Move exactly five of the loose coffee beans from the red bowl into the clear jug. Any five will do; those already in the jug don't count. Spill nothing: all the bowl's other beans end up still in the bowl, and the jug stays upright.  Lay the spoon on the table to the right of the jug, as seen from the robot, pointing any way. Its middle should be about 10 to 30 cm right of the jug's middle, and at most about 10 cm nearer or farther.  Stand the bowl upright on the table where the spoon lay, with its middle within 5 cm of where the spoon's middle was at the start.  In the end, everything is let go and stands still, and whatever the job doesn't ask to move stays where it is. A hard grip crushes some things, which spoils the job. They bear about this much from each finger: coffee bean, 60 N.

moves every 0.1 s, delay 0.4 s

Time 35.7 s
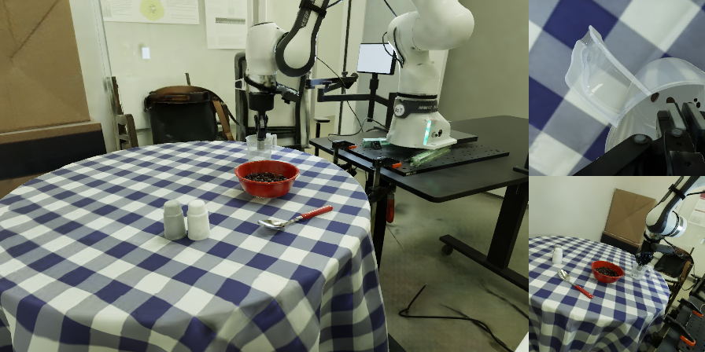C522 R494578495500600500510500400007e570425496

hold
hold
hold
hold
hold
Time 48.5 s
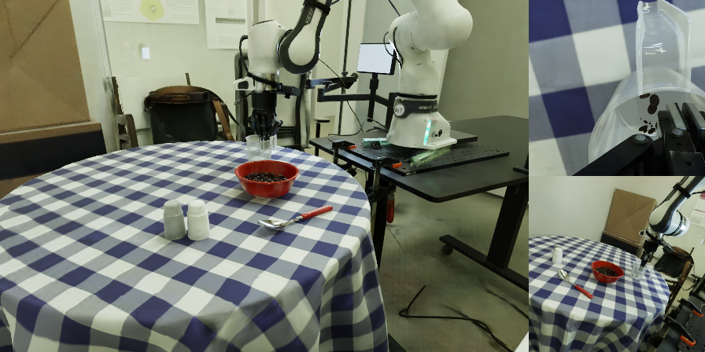C522 R497577494502600500576499435007e571423499

R496503500
hold
hold
R501498500
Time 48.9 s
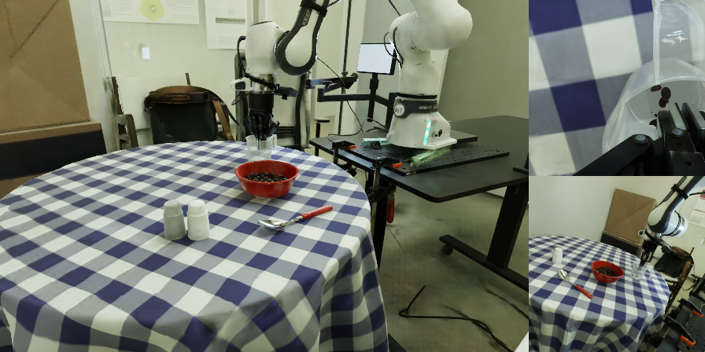C522 R494577494500600500575500434007e570424499

R501498500
R502498500
R502498500
R502498500
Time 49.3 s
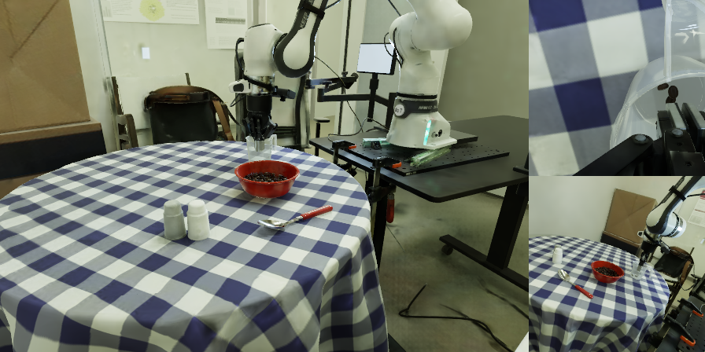C522 R493578494500600500575500434007e569425499

R502498500
R502498500
R502498500
R502498500499500500514
R502498500499500500510
R502487500500498500509
R502476501500497500500
R503457500500494500500
R505442500500492499500
R506446487501488499500
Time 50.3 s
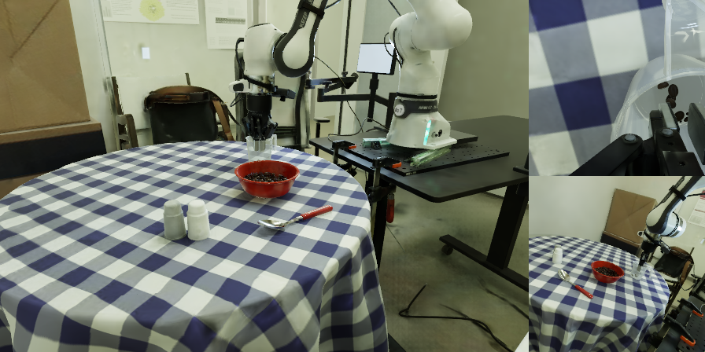C522 R493578494500600500575500434017e569425499

R508457475501484499500
R510475474502486499500
R510492467502485498500
R508503463503484498500
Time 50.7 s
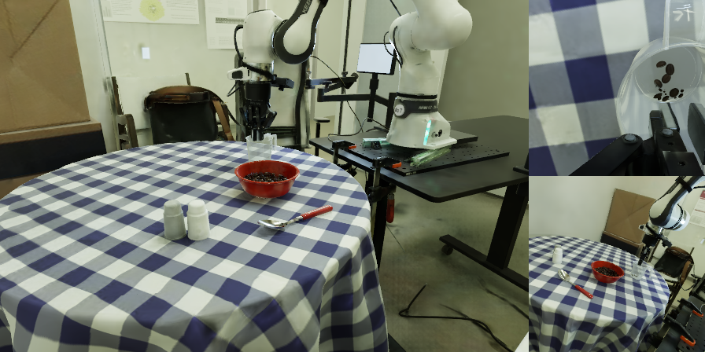C522 R491568492498600499578500438016e575421501

R506507459503483498500
R503511457503483498500
R499515455503483498500
R496518456503484498500
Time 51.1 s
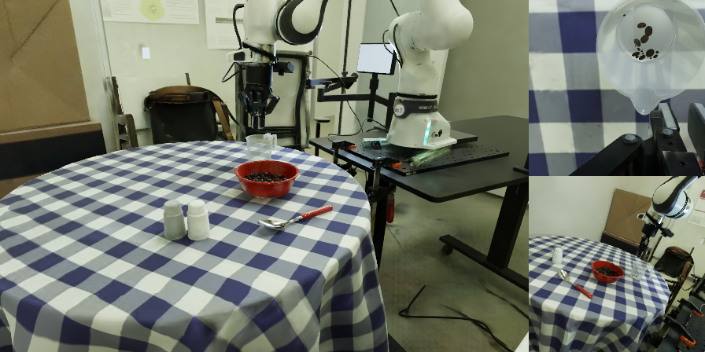C522 R493558482498600498587501451016e583417501

R494523456503485499500
R493525458503486499500
R492526461503487499500
R491523469503490500500
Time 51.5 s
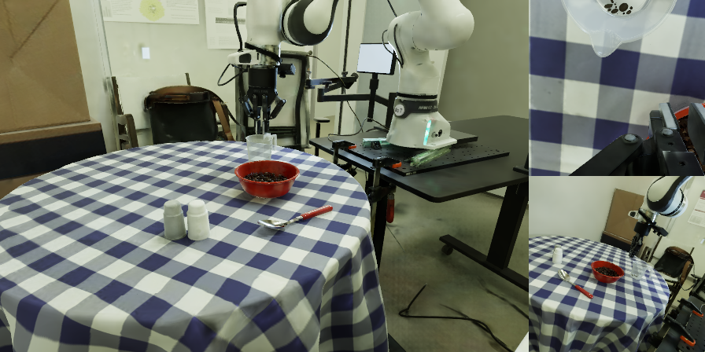C522 R495559469498600497593501464016e582418498

R490522474502492500500
R491520479502493500500
R491518481502493500500
R492516483502494501500
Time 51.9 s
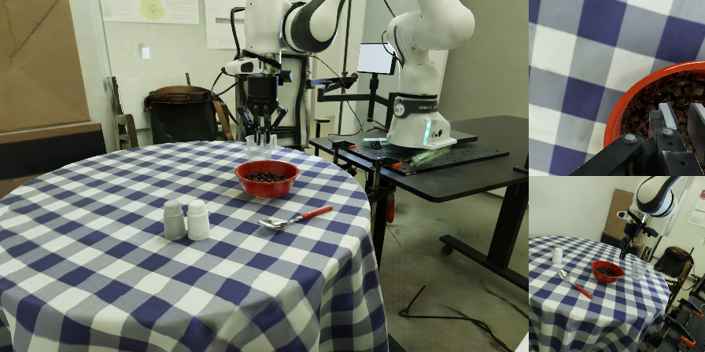C522 R495564457500600498597500477016e578421493

R492514485502495501500
R493513487502496501500
R493513489502496501500
R493513489502496501500
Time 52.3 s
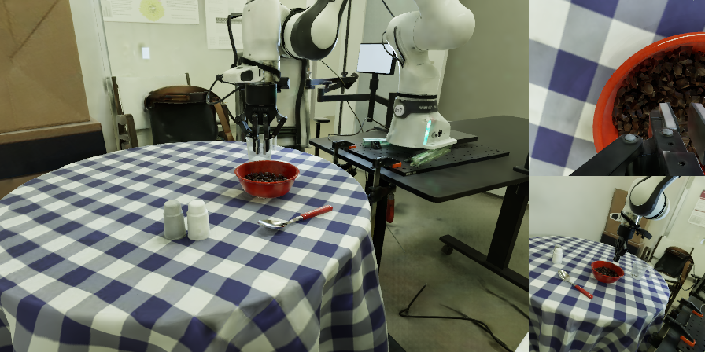C522 R495567451500600498599499483016e574424490

R493513489502496501500
R493512490502496500500
R493511492502497500500
R494510495502498500500
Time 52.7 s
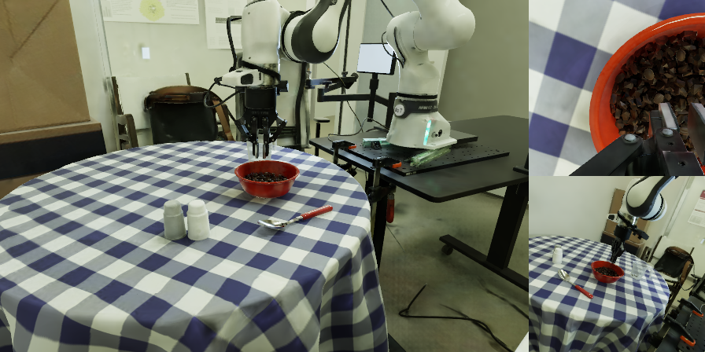C522 R495569447500600498599500486016e573425489

R494509497
R495509498
R495508498
R496508498
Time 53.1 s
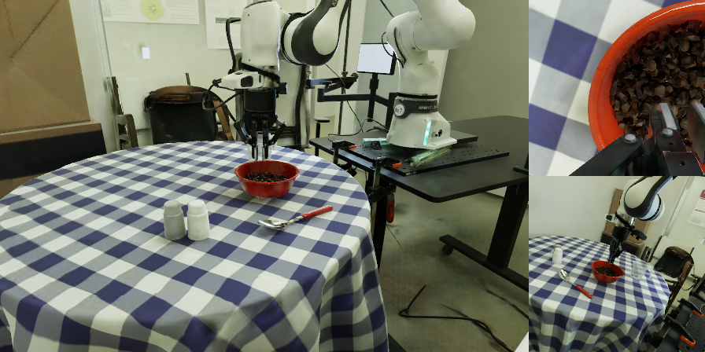C522 R494570445500600498599500488016e572426488

R497506499
R498503500
hold
R499498502
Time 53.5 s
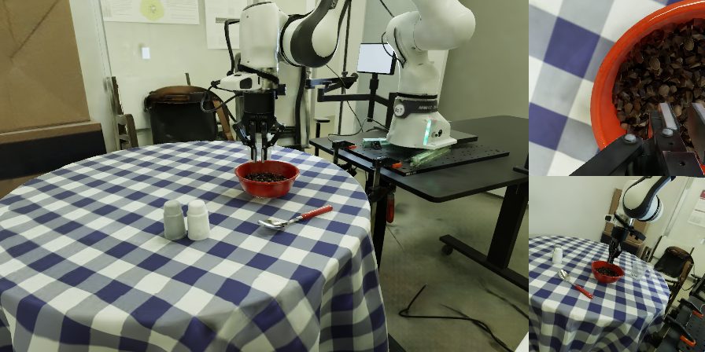C522 R494571445500600498599500489016e571427487

R501498502
R502498501
R502498501
R502498501
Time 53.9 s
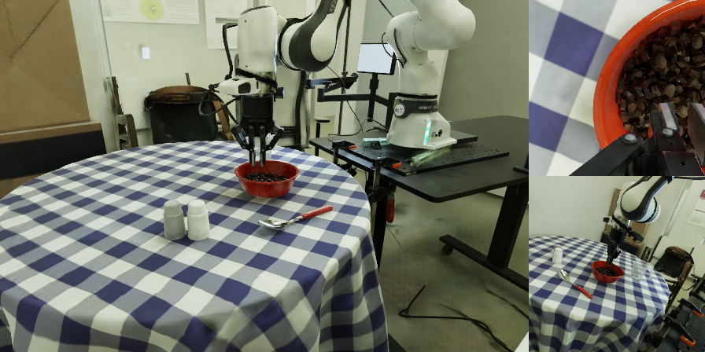C522 R493572444500600499600500490016e570428486

R502498501
R502498501
R502498501
R501498501
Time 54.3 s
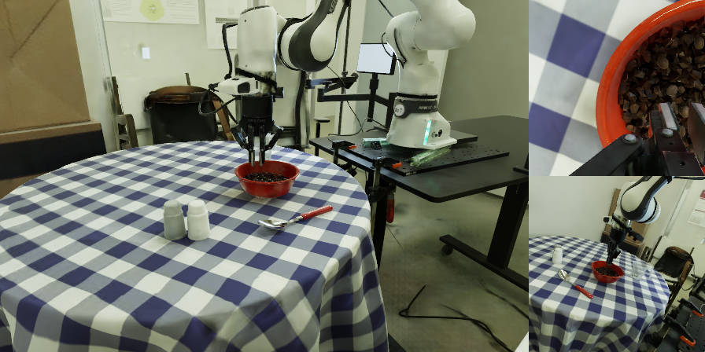C522 R492572444500600499599500490016e570428486

R501498501
R501506503
R502513504
R502516505
R501520504
R499521503
R498520501
R497517500
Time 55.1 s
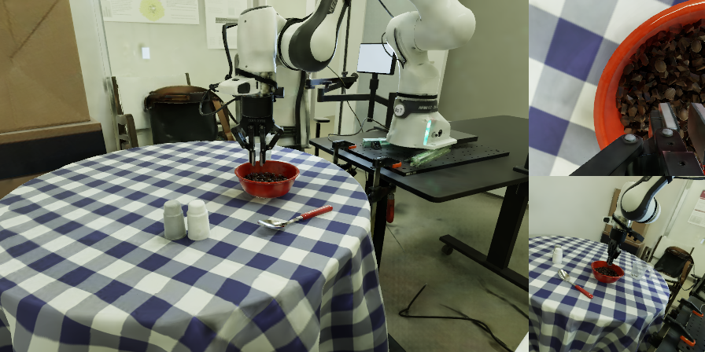C522 R493573445501600500599499489016e570428486

R496516500
R496516499
R496515499
R495515499
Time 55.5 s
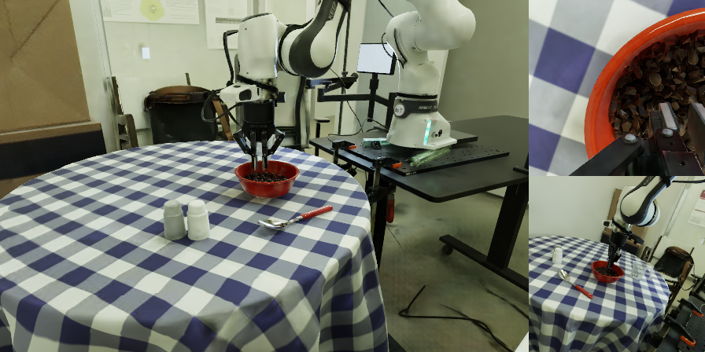C522 R494576446502600501599498489016e568429485

R495515499
R495512498
R495511498
R495509498
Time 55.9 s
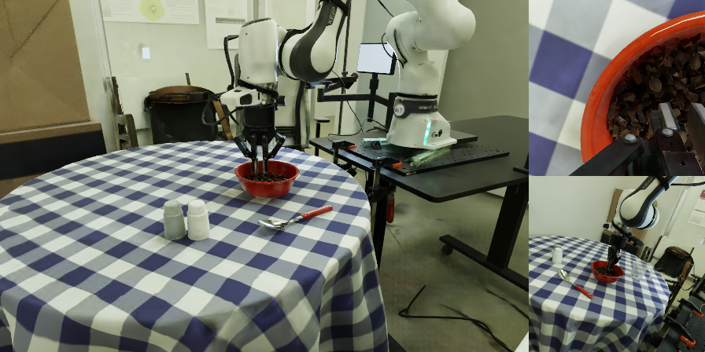C522 R494579447502600501599498489016e567431485

R494508498
R494508498
R494508498
R496507499
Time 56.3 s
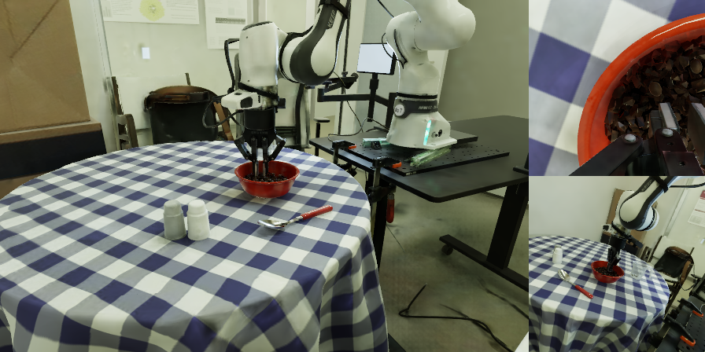C522 R495580447502600501599498489016e566431484

R497506499
R497503499499499501484
R498501499499499500484
R499499499500499500486
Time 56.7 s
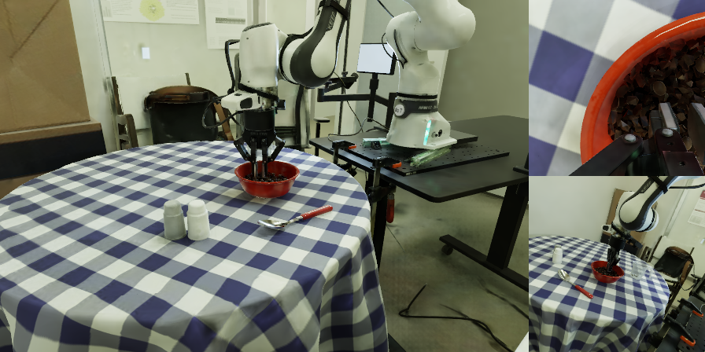C522 R494581446501600500599500489016e566432484

R500498499500499500494
R501499499500500500494
R502499499500500499494
R502499499
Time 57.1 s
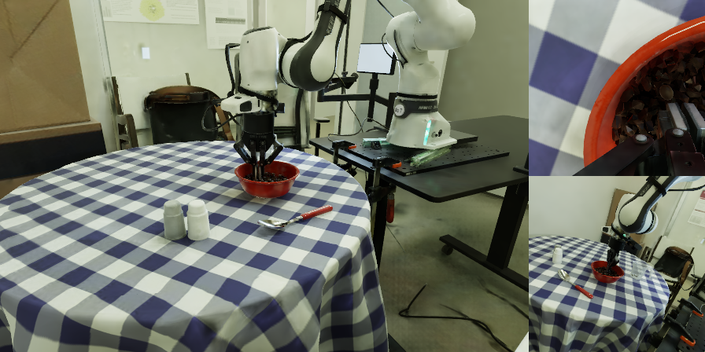C522 R493582447500600500599500489006e565433484

R502499499
R502499500
hold
hold
hold
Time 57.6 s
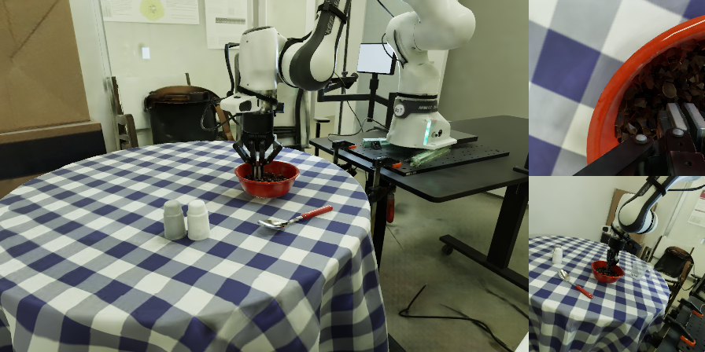C522 R493582446499600500599501490006e565433484

hold
hold
R501487500500502500494
R501474500500505500494
R501452504500509500494
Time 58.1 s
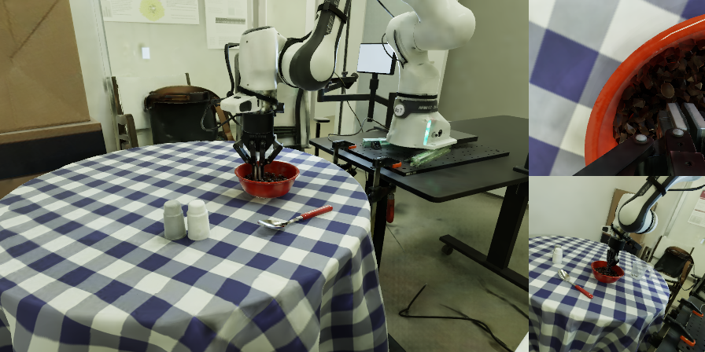C522 R493582446500600500599500490006e565433484

R501434508500514501494
R502438522500515501494
R504449535500516501494
R508464545500515501494
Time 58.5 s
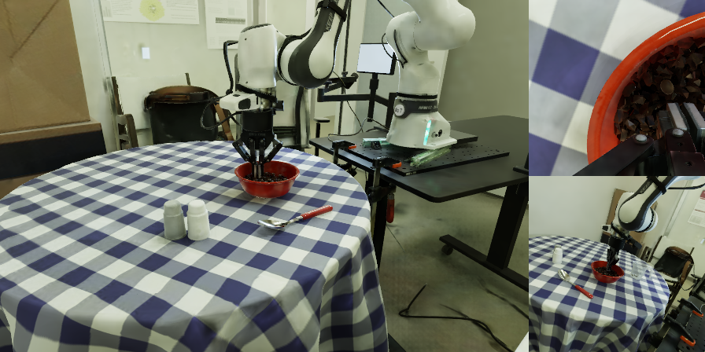C522 R493580446501600500599499488006e566431485

R510480537501512500494
R510490539501511500494
R510496541500511500494
R508499547500511501494
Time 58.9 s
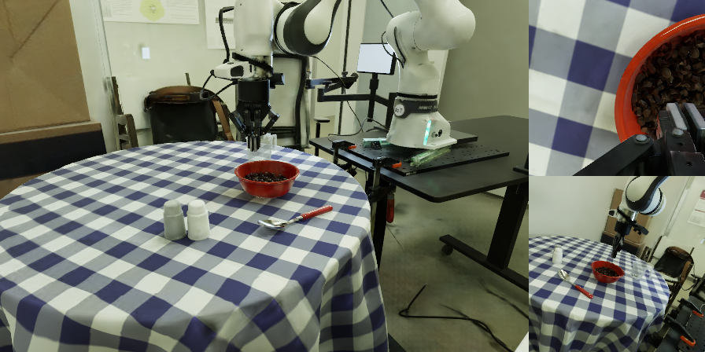C522 R490563451500600499597500477006e574424490

R507498539500510501494
R505497540500509502494
R504497540499509503494
R503497545499510503494
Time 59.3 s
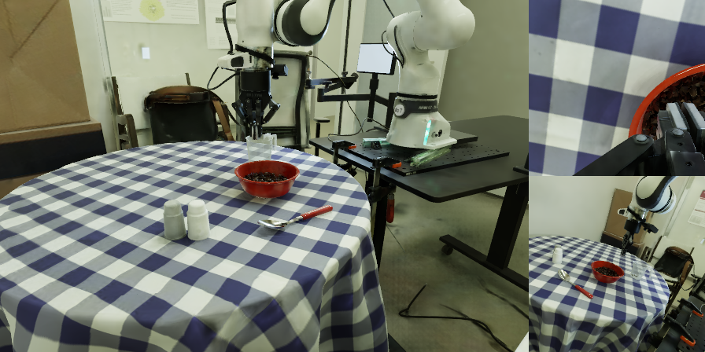C522 R492560463501600500595499468006e578420495

R503498537499508503494
R503500539499508503494
R503502539499508503494
R503504540499508503494
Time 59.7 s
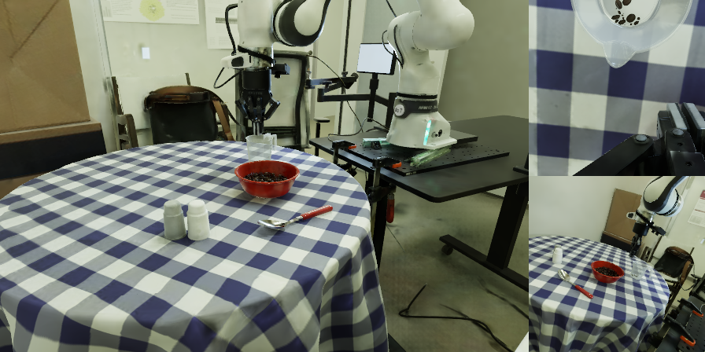C522 R493560475502600500591498459006e579419498

R502516532499506503494
R502524521499504503494
R501526512500502503494
R500528506
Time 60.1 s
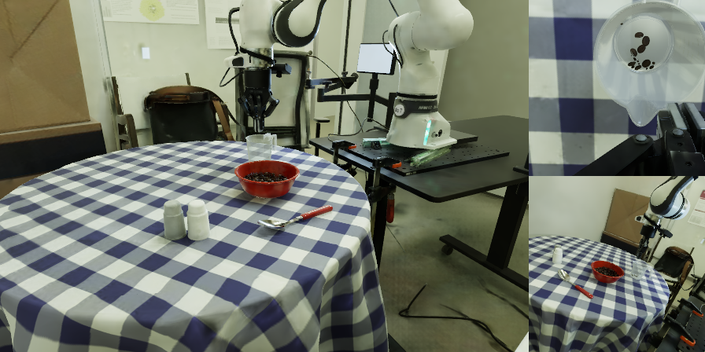C522 R493561487503600500587498451006e580418501

R498527503
R497525502
R497522501
R496518500
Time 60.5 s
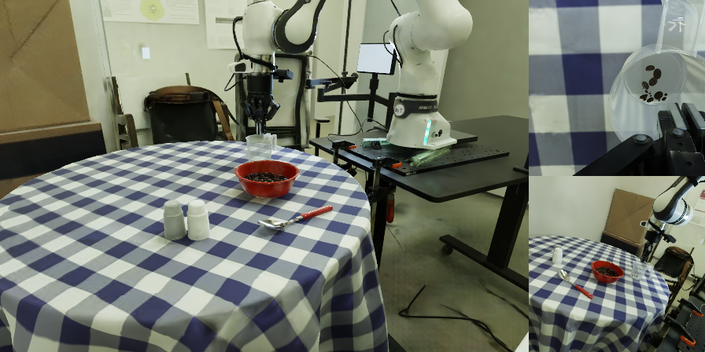C522 R494567494502600499585498448006e577420502

R496513500
R495512501
R494511501
R494512501
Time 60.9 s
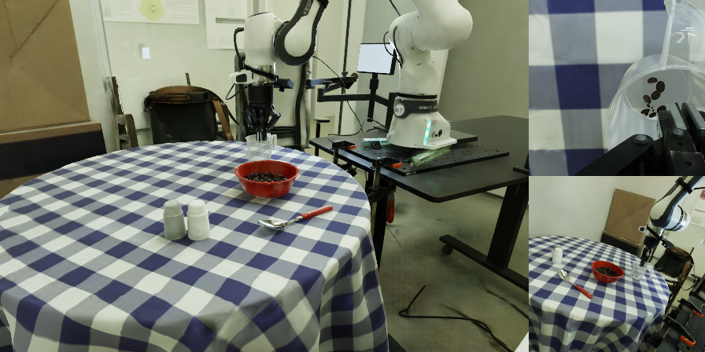C522 R495572494502600500585498448006e574422501

R494512501
R494510501
R494507501
R493505501
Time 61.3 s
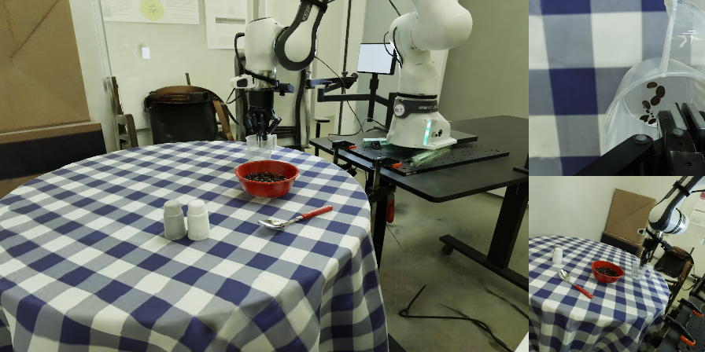C522 R495575494502600500585498448006e572423500

R493503501
R493503501
R494503501
R496503501
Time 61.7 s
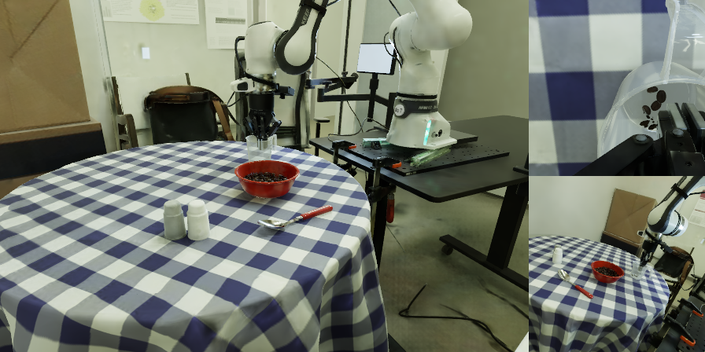C522 R495577494502600500585498448006e570424499

R497502500
hold
hold
hold
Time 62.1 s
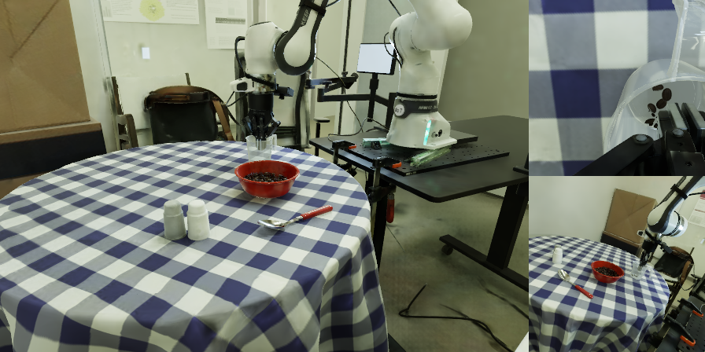C522 R494577494501600500585499448006e570425499

hold
hold
hold
R501499500500500500514
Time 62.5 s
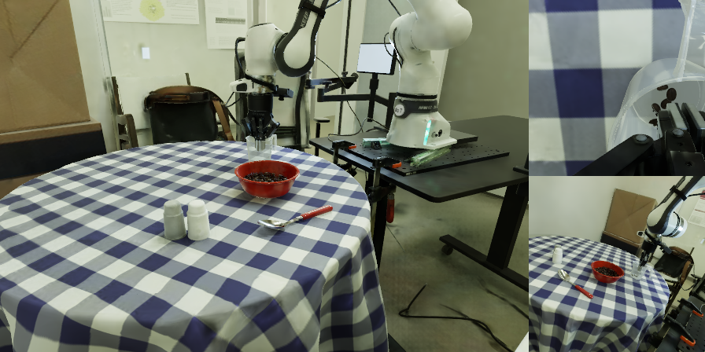C522 R494578494500600500585500448006e569425499

R501499500500500500511
R501487500500501500510
R501475500500502500500
R502454498500505500500
R505435497500508499500
R512442483501509499500
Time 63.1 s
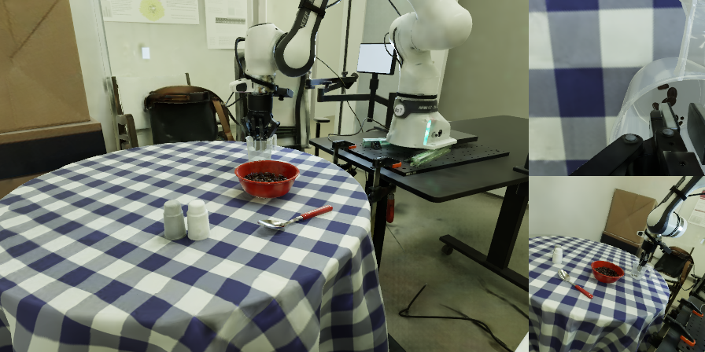C522 R493578494500600500585500448016e570425499

R519456470501509499500
R525475460501509499500
R529491458502508498500
R529499458502508498500
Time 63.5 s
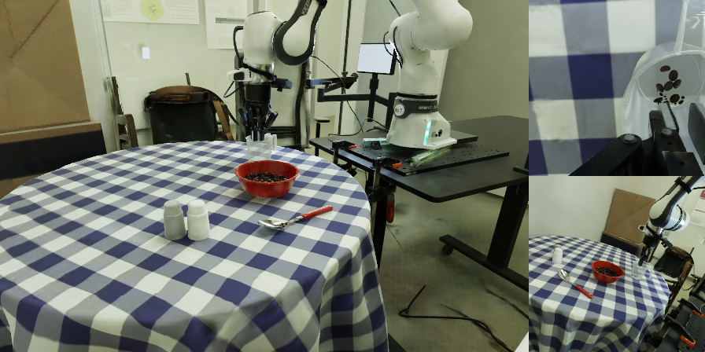C522 R491568493499600499583501445017e575421500

R527501458502508498500
R521500471502506498500
R519501472502506499500
R519502470502507499500
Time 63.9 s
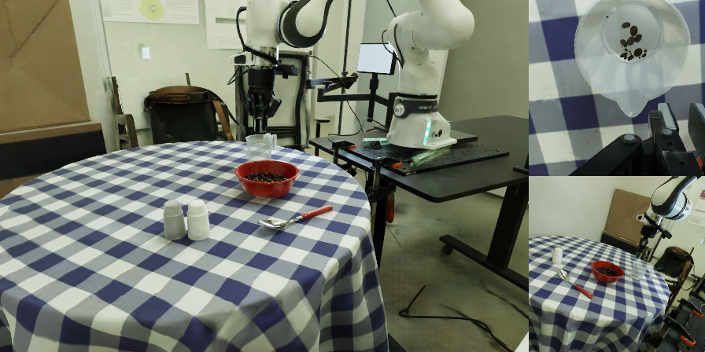C522 R494560481498600498579500439017e583417500

R521504464503507499500
R517504471503506499500
R517506469503506500500
R515507468503506500500
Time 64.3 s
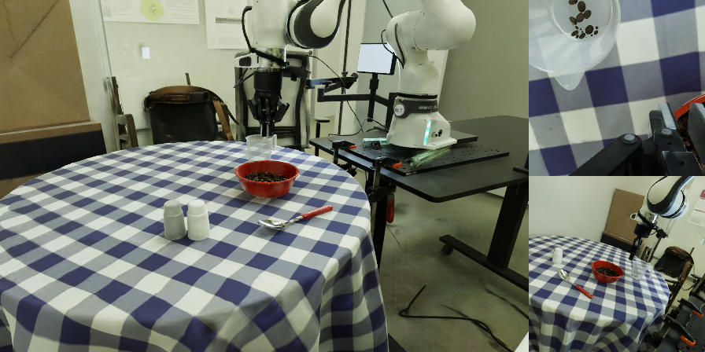C522 R499561469499600498576499435017e584417497

R515508463502507500500
R510507470502506500500
R509508468502506501500
R509508465502507501500
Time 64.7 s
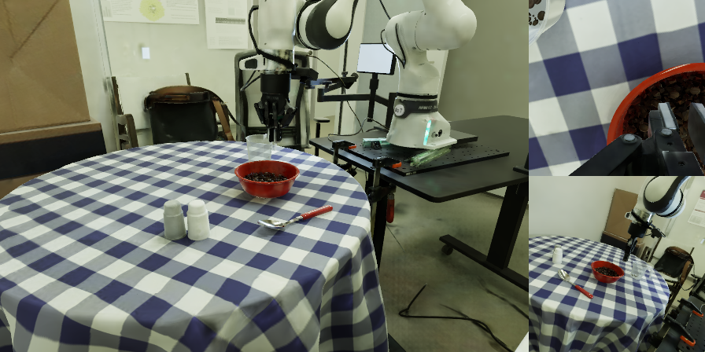C522 R504562458500600498573499431017e584418494

R511509459502507501500
R509508467502506501500
R509508466502506501500
R509509465503506501500
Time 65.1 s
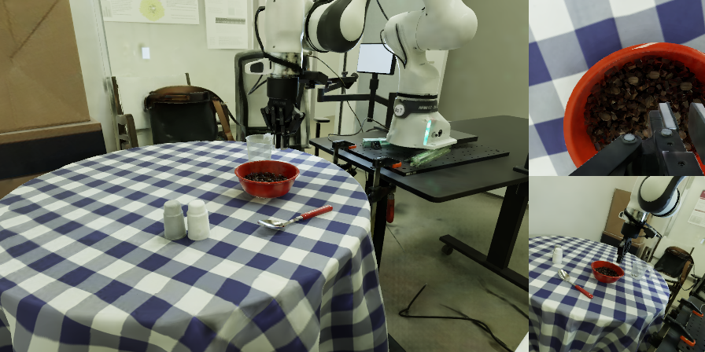C522 R507563448500600498569498428017e584419490

R510509460503507501500
R508508468503506501500
R509509467503506500520
R509509467503506500520
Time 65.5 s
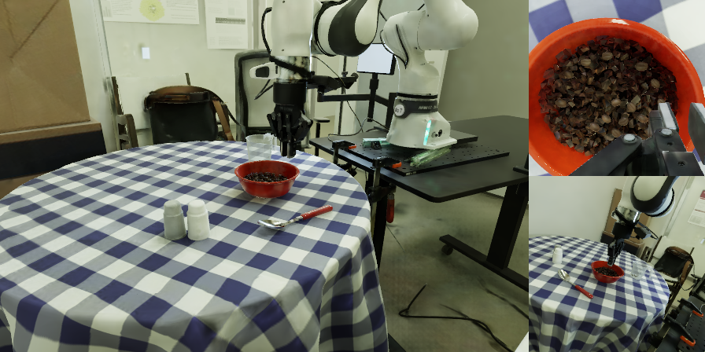C522 R511565437500600498566498425017e583420486

R510509465503506500517
R509508470503506500508
R509508474503505500500
R507507479503505500500
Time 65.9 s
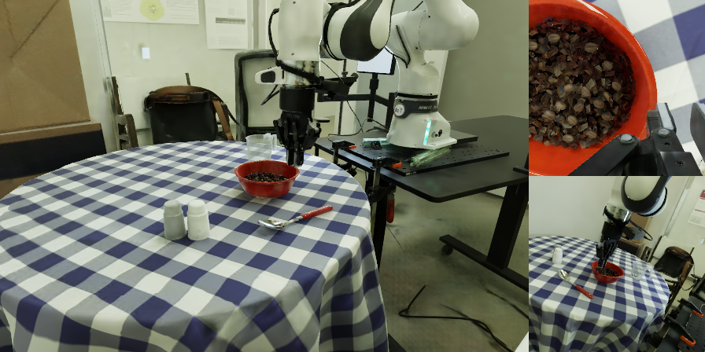C522 R514566425500600498562498422024e583422481

R506506483503505500500
R505505485503504500500
R505504488504504500500
R505503491504503499500
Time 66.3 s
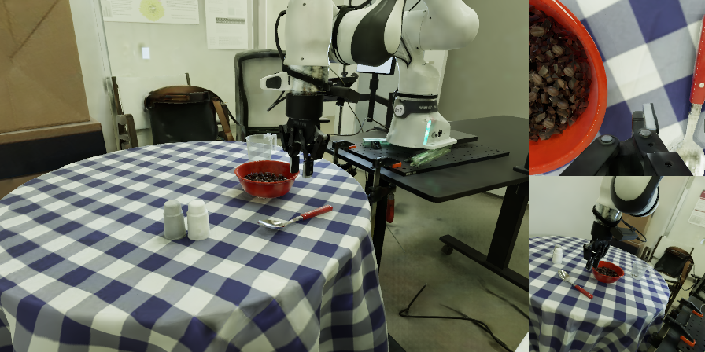C522 R516568415499600497559498420037e582425476

R505503493504503499500
R504503493504503500500
R505503493503503500500
R505503495503503500500
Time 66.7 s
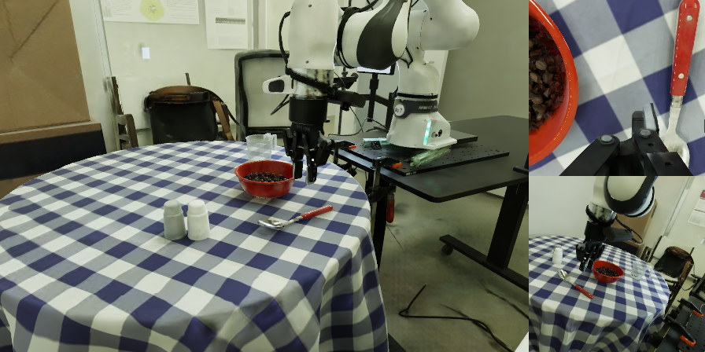C522 R517569410499600497558498418037e582427473

R504503498504503500500
R503502500504502500500
R502502501504502500500
R502502503504502500500
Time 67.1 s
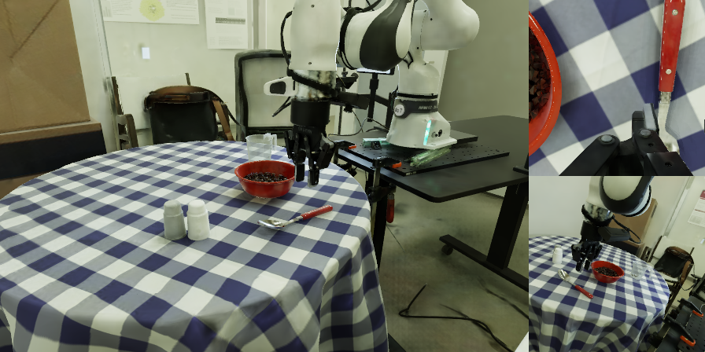C522 R518570407499600497557498418037e582427472

R502501503504502500500
R501501503503501500500
R500500502
R498500502
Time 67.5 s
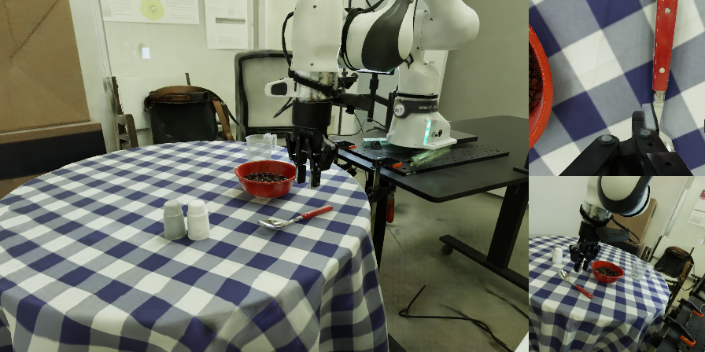C522 R518570406499600497556498417037e582428471

R498500502
hold
hold
hold
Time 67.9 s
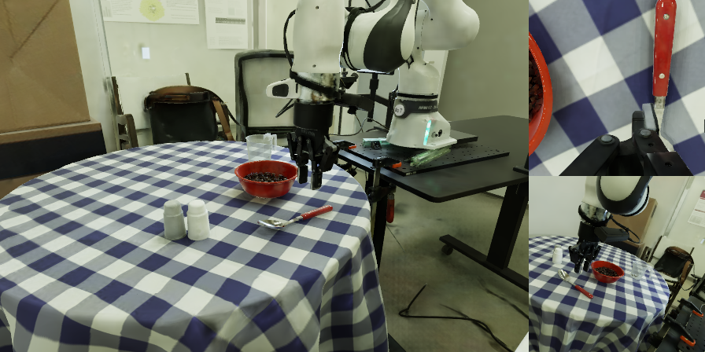C522 R519570406500600500555500416037e582428471

hold
hold
R502512501
R504523502
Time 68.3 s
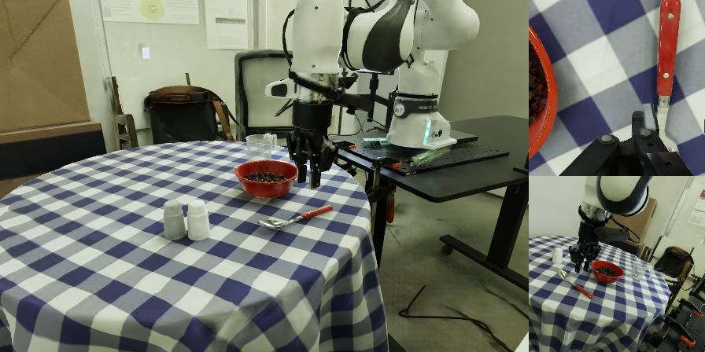C522 R519570407499600500555500416037e582428470

R503523502
R502526500
R501526499
R501524498498501501500
R501521497
R500518495
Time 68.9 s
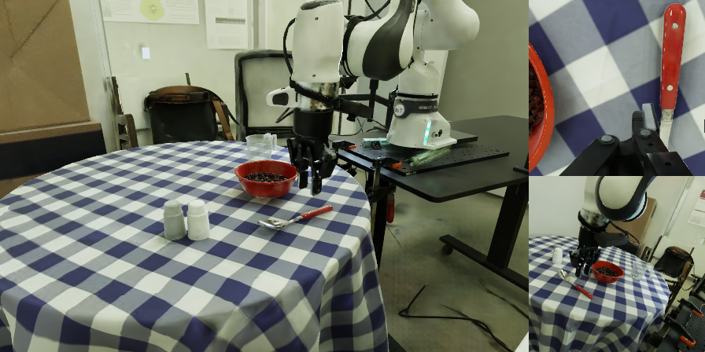C522 R520575408500600502555501417037e581430469

R500514494497501501500
R499510494497501501500
R500509494497501500500
R500509494497501500500
